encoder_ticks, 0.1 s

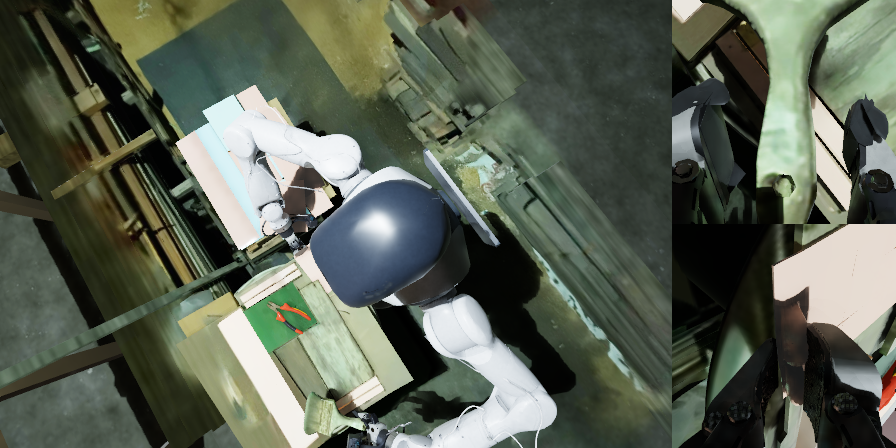R joints -1 -34 -57 -100 -140 16 -13, 236 -167 7, -2 71 -71, -3 71 71, 13. L joints 118 -25 -114 -103 33 -38 -33, 380 420 186, 53 -41 -74, -64 -77 -3, 55. Camera 175 -4 1297, -9 -14 -99, -84 55 0
2037,1665,1402,913,455,2226,1904,13,3396,1761,748,876,2418,1621,1669,55

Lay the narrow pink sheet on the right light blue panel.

2037,1665,1402,913,455,2226,1904,0,3396,1761,748,876,2418,1621,1669,14
